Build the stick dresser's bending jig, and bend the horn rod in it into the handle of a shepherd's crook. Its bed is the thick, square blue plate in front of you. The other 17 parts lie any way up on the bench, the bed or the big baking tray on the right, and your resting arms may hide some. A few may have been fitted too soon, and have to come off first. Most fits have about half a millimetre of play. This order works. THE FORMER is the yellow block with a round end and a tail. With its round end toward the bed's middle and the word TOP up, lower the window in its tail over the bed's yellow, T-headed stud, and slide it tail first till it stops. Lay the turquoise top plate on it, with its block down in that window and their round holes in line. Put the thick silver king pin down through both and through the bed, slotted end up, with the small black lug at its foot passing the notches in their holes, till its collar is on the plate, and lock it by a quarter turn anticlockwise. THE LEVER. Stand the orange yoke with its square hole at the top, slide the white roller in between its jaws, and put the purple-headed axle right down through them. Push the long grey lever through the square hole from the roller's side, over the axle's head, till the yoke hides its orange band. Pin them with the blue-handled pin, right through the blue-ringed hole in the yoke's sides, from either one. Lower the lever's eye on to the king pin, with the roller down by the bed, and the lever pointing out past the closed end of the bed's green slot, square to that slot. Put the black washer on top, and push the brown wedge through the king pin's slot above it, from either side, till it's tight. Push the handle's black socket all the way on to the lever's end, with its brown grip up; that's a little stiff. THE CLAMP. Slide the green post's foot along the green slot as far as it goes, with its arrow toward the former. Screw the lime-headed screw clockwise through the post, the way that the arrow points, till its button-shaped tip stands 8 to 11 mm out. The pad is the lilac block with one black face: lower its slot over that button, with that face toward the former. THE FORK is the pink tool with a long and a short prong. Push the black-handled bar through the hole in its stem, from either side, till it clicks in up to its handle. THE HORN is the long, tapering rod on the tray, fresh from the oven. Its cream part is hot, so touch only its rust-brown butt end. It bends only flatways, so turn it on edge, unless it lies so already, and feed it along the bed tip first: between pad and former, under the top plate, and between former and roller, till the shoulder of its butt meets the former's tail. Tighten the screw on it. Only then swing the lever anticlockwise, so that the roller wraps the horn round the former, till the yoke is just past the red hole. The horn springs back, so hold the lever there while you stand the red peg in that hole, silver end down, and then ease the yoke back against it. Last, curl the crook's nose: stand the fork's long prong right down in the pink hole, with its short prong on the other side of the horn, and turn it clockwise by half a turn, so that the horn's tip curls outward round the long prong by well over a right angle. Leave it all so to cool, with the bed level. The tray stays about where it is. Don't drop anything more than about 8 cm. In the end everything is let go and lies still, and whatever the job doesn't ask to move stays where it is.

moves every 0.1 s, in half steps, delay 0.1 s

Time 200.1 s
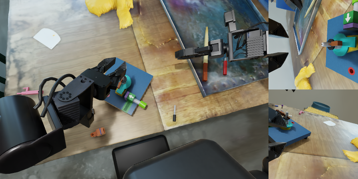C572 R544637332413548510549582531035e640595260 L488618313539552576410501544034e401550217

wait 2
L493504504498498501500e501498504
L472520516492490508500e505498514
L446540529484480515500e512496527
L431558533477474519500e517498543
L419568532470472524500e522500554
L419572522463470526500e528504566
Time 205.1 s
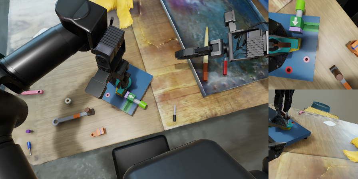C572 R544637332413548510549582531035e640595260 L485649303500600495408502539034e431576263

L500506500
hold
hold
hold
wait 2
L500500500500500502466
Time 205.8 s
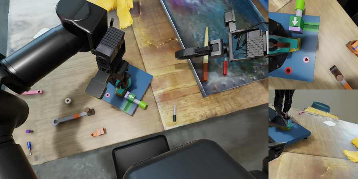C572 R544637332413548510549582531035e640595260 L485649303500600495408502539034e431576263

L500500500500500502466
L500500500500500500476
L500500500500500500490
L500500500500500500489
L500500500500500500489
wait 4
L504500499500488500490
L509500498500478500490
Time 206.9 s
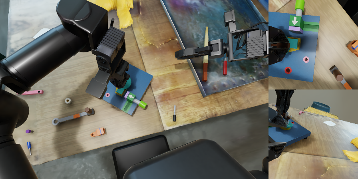C572 R544637332413548510549582531035e640595260 L485649303500600495407502536011e430576263

L507500497500474500490
L507500497500474500490
L506500499500472500490
L506500499500472500490
L506500499500474500490
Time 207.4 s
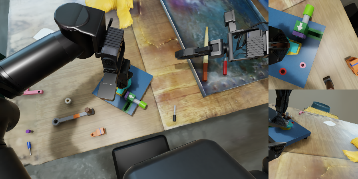C572 R544637332413548510549582531035e640595260 L487649303501600495401502512011e426575260

L508500500500474500490
L508500502500474500490
L508500502500474500490
L507500504500472500490
L507500504500472500490
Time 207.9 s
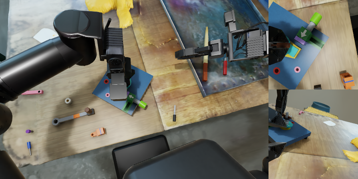C572 R544637332413548510549582531035e640595260 L490649303502600495401501488011e424574258

L507500504502474499490
L507500506502474499490
L507500506500472500490
L506500508500472500490
L506500508502474500490
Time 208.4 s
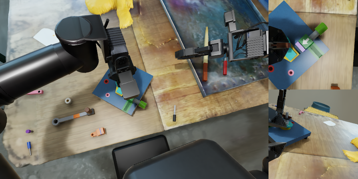C572 R544637332413548510549582531035e640595260 L492649303503600495406501465011e422573257

L506500508502474500490
L506500510502472499490
L506500510502472499490
L506500510502474500490
L506500512502474500490
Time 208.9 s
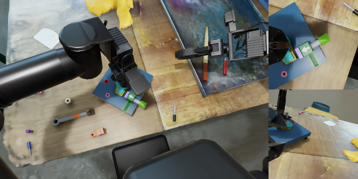C572 R544637332413548510549582531035e640595260 L494649304504600496418501443011e422572257

L506500512502472500490
L506500512502474500490
L502500511502484500490
L502500511502486499490
L502500511502482499490
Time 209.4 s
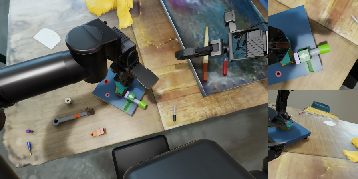C572 R544637332413548510549582531035e640595260 L495649305504600497430501429011e423571258

L502500511502482500490
L501500513502484500490
L501500513502484500490
L501500513504484501490
L500500510504486501490
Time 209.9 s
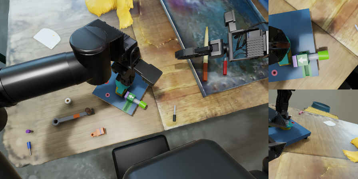C572 R544637332413548510549582531035e640595260 L496649306504600497441500419011e424571258

L499500512502486499490
L499500512502486499490
L501500513502484500490
L499500512504486501490
L499500512504486501490
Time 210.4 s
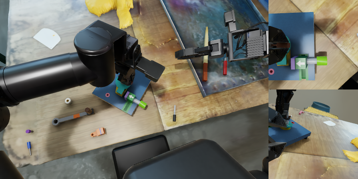C572 R544637332413548510549582531035e640595260 L496649307505600498451500413011e425571259

L499500514502484500490
L499500514502484500490
L499500512502488499490
L499500512504494499490
L498500510
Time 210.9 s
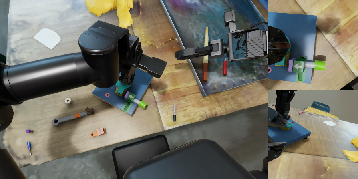C572 R544637332413548510549582531035e640595260 L496649308505600498459500409011e426571260

L498500510
L498500510
L498500510
L498500510
L498500510
L498500510
L498500508
L499500506502500500490
L500500502
L500500502
L500500502500500500490
L500500500
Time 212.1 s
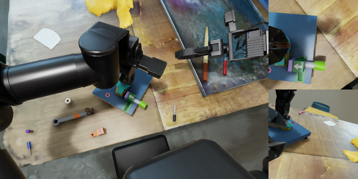C572 R544637332413548510549582531035e640595260 L496649308505600499460501409011e426571260

L502500500
L504500499
L507500497
L507500497
L507498497
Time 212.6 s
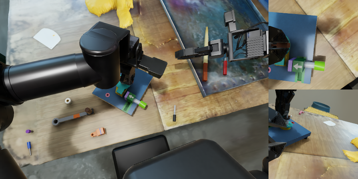C572 R544637332413548510549582531035e640595260 L497649308505600499460501408011e427571260

L509498498
L511498496
L511498496
L511498496
L507500497
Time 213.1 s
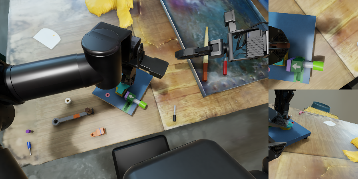C572 R544637332413548510549582531035e640595260 L498649307505600498460500408011e427571260

L504500499
hold
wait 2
L509500498
L514500495
L518498494
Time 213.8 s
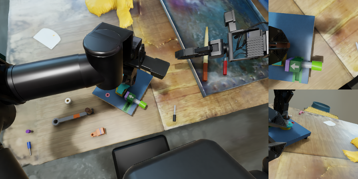C572 R544637332413548510549582531035e640595260 L499649307505600498460500408011e428571261

L518498494
L513498497
L509500496
L509500496
L509500496
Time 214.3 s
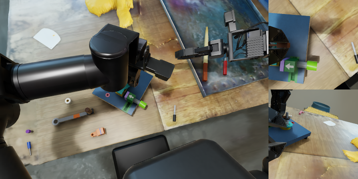C572 R544637332413548510549582531035e640595260 L502649305505600499460501408011e430571262

L509500496
L507500497
L507500497
L505500497
L505500495
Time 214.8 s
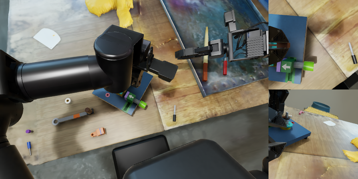C572 R544637332413548510549582531035e640595260 L504649305505600499459501409011e431571263

L503502497
L505494495
L508484494
L505486495
L502494499
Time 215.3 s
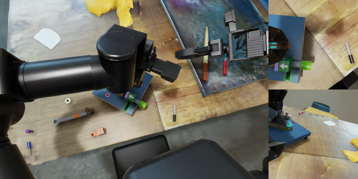C572 R544637332413548510549582531035e640595260 L506647304505600499459501409011e432571263

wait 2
L496500499
L496500499
hold
L487492528500496500490e496510499
L460478575500488498490e492526500
L449478587502484499490e488532499
L467492546500490500490e492520498
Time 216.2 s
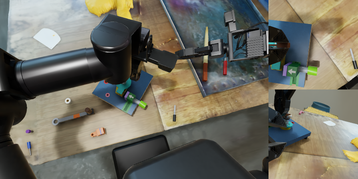C572 R544637332413548510549582531035e640595260 L500643315505600500465502406011e432572263

L494502507
hold
hold
hold
L494518519502498500490e505518505
L475560556501492506490e520554513
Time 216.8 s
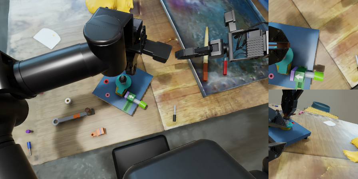C572 R544637332413548510549582531035e640595260 L499644318505600501466502406011e432577264

L457602570497486512490e531582517
L462602547496488509490e530574513
L485558513495494505490e513540505
L498518500
hold
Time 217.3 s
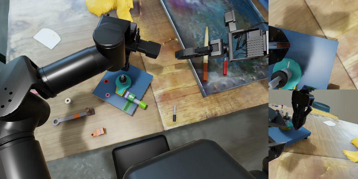C572 R544637332413548510549582531035e640595260 L492660328498600500473499404011e436588266

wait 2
L500504500
L500506500
L500506500
L502506500
L502508499
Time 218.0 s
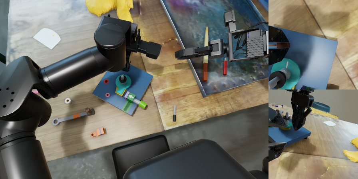C572 R544637332413548509549582531035e640595260 L492660328498600500473499404011e437588266

L500508498
L500506498
L500506500e500490500
L500506500e500490500
L500502500
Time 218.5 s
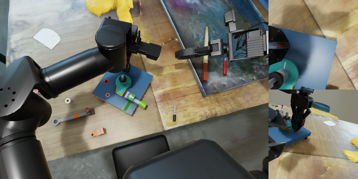C572 R544637332413548509549582531035e640595260 L492662328498600499473499404011e437588266

L500504500
L500506498
L502506499
L502508499
L502508499
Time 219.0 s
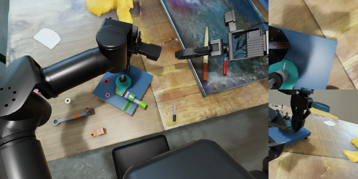C572 R544637332413548509549582531035e640595260 L493663328498600500473499404011e437588266

L500506498
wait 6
L500502500
L500504500
hold
L500504500
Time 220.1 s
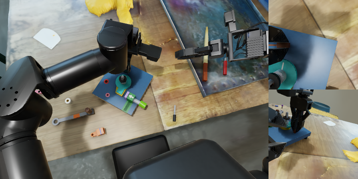C572 R544637332413548509549582531035e640595260 L493664327498600500473499404011e437588266

L500504502
L498504501
L500500500
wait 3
L500500500500500500516
L500500500500500500516
L500500500500500500514
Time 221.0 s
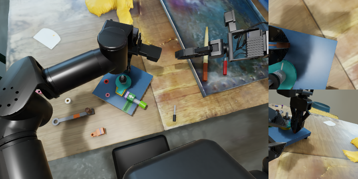C572 R544637332413548509549582531035e640595260 L493664328498600500473499404021e437589266

L500500500500500500506
hold
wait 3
L500492500
L500484500
L500464502
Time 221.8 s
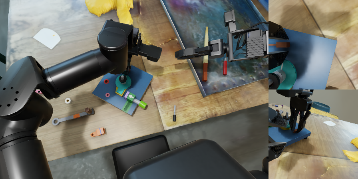C572 R544637332413548509549582531035e640595260 L493663327498600499473499404026e437588266

L500448502
L499462504
L499482504
hold
hold
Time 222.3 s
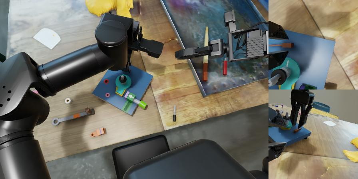C572 R544637332413548509549582531035e640595260 L493657328498600500473499404026e436584265

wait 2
L489496502e493494496
L460488505502494500500e476478490
L418478508505484503500e454456477
L379462507507476504500e433436462
L352448502508470502500e417422444
L332438490509462498500e408414421
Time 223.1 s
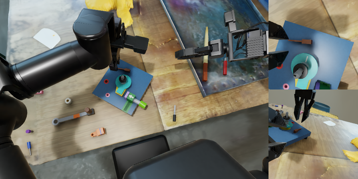C572 R544637332413548509549582531035e640595260 L473651327498600501487501401026e425574257

L326432472510456492500e404414400
L332432455511452486500e405422379
L352436441513448480500e414440365
L381446429512448474500e424460359
L417456425511452470500e436482362
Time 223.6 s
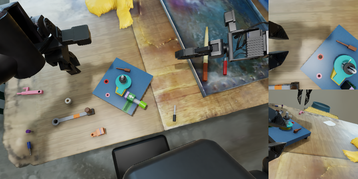C572 R544637332413548509549582531035e640595260 L437638314512599510530506405026e404559231

L448466430512458468500e450502371
L477474439512464468500e460516388
L497480452509472469500e472522409
L506486466506480475500e482522434
L504490482503488486500e490516463
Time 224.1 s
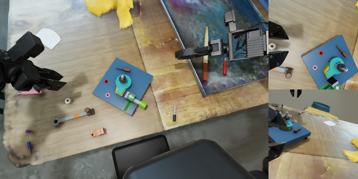C572 R544637332413548509549582531035e640595260 L432633300534591523557500418026e394560207

L502496492503496495500e495508485
hold
hold
hold
hold
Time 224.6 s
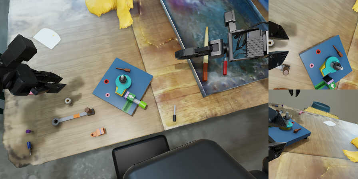C572 R544637332413548509549582531035e640595260 L432633299535590525558500419026e393563202

hold
L493498504500498498500e499502498
L471490512508496494500e494516482
L440482519516490485500e489538458
L409480520521486478500e485562441
L391488511524486475500e487584433
L384508497527488473500e494606431
